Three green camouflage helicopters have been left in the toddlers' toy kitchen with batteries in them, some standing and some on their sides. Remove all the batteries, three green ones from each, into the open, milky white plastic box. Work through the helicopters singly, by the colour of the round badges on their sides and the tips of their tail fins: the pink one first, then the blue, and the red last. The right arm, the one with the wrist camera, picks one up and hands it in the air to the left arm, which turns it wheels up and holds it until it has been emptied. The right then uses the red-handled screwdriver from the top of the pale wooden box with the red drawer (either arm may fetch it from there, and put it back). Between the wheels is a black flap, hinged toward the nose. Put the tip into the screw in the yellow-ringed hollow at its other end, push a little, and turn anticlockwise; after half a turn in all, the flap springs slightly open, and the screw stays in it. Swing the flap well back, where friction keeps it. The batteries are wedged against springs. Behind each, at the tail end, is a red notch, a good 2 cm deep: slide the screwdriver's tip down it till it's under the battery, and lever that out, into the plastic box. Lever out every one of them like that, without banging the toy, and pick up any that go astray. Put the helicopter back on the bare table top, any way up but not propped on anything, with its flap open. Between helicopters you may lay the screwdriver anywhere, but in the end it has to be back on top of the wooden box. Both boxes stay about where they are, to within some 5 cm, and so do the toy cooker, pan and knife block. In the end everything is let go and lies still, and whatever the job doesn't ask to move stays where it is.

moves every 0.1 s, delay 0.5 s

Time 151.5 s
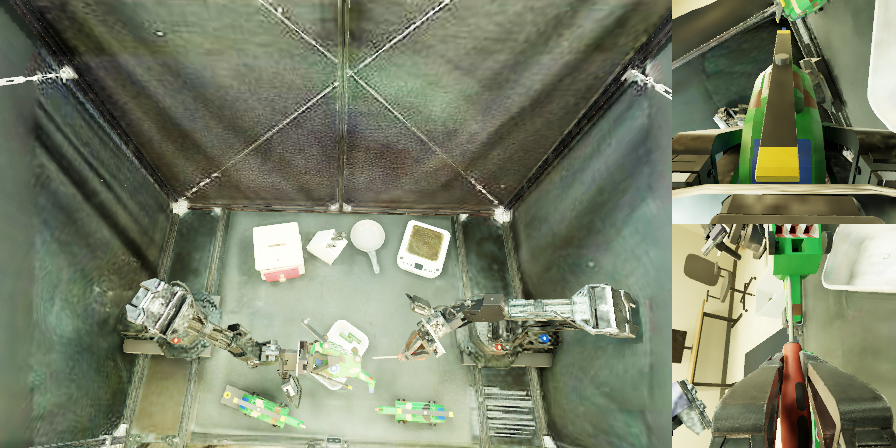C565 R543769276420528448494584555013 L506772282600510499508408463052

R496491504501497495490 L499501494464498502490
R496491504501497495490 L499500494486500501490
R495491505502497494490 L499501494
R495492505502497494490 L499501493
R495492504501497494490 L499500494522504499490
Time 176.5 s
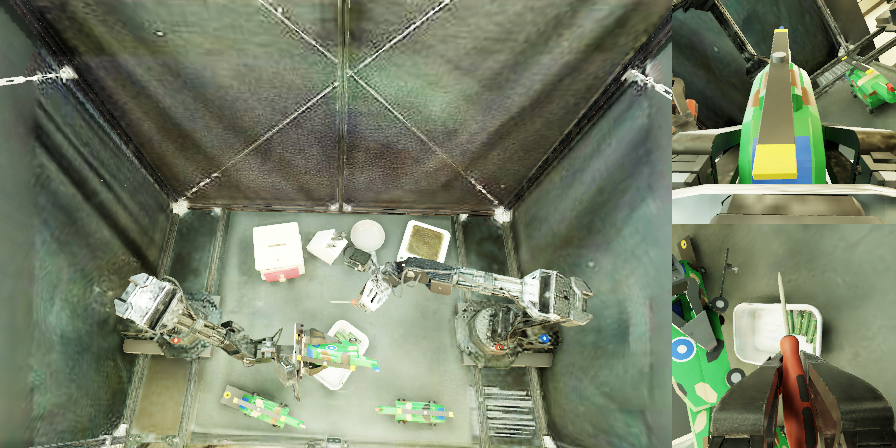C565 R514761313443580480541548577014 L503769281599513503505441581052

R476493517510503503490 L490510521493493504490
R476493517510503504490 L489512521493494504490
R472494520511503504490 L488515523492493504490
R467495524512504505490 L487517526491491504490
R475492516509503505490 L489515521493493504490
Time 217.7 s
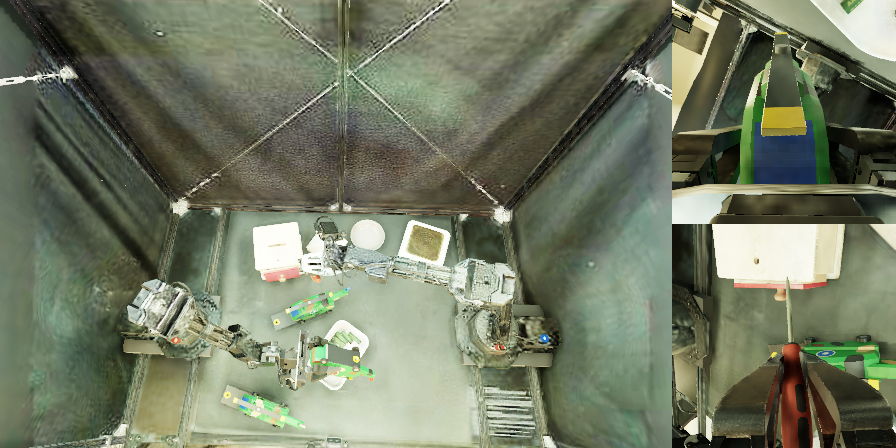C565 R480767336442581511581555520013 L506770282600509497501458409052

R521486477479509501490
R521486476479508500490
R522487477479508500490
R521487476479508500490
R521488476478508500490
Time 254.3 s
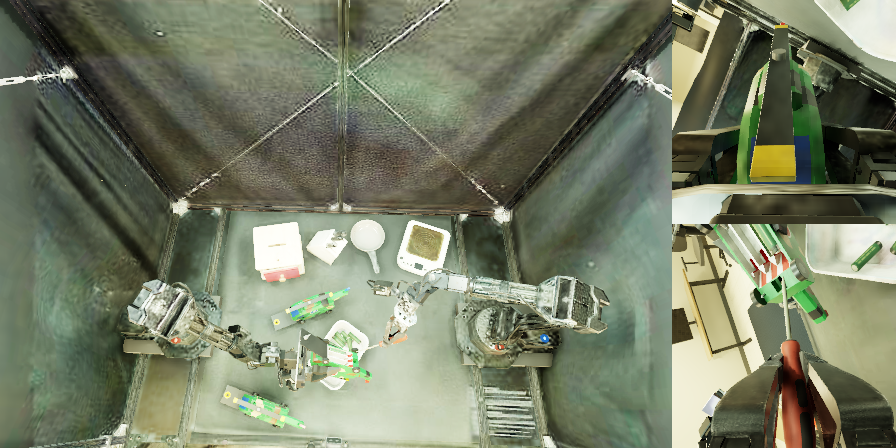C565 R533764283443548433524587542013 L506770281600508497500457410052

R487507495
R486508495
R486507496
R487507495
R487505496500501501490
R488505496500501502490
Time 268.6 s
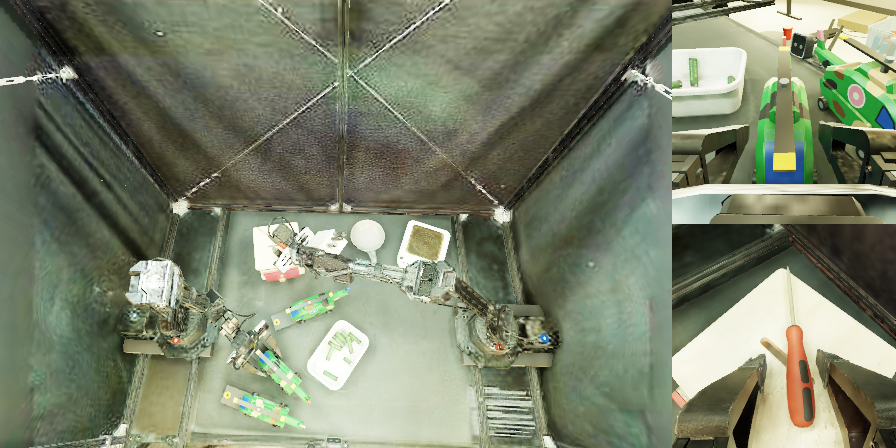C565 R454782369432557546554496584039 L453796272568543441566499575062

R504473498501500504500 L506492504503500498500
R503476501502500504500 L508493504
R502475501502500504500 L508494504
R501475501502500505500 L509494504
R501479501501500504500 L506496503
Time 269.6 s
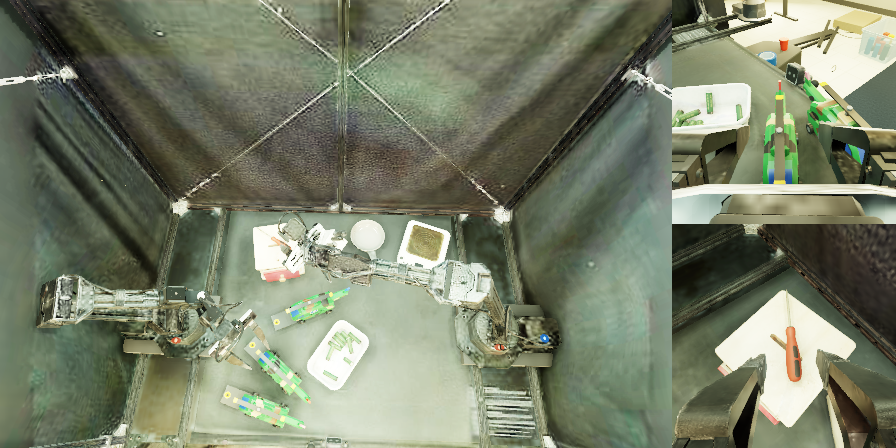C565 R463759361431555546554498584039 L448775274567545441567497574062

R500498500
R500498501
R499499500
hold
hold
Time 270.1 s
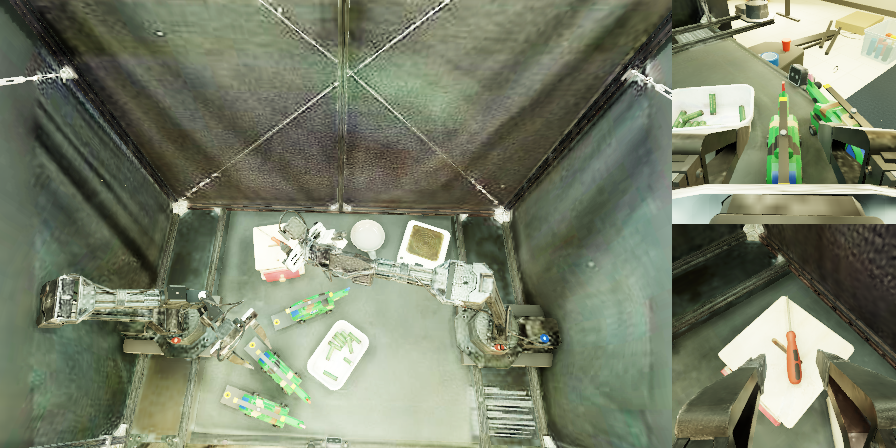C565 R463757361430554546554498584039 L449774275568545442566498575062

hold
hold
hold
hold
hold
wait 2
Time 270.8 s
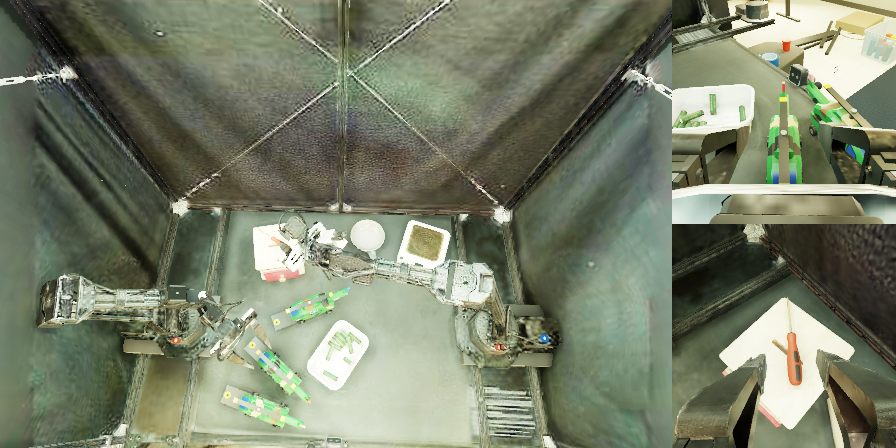C565 R463757361430554547554499584039 L449774275568545442566498575062

hold
hold
hold
hold
hold
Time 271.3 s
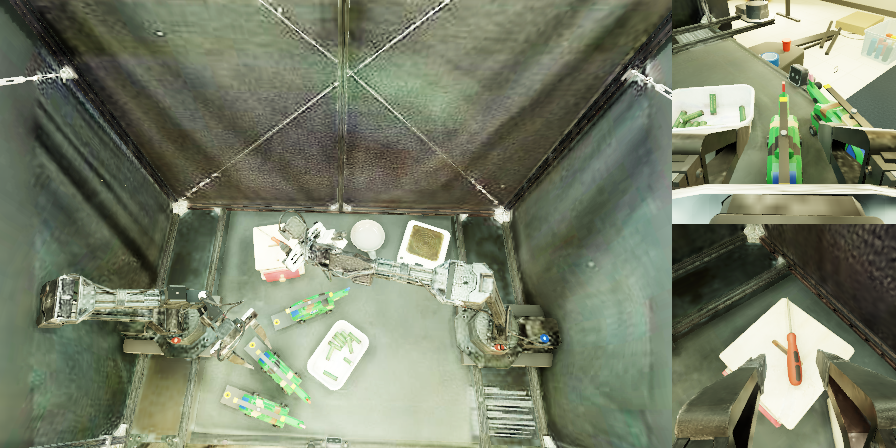C565 R463757361430554547554499584039 L449774275568545442566498575062

done
